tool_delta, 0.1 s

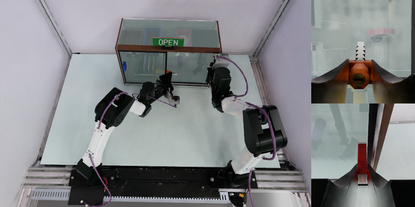R 260 779 650, 6 17 98, 100 0 -7, 12. L 61 852 668, 77 1 63, -1 100 0, 32. Camera 955, -2 86 51, 100 2 0

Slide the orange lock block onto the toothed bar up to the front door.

R500504501499500500522 L500500500500500500518
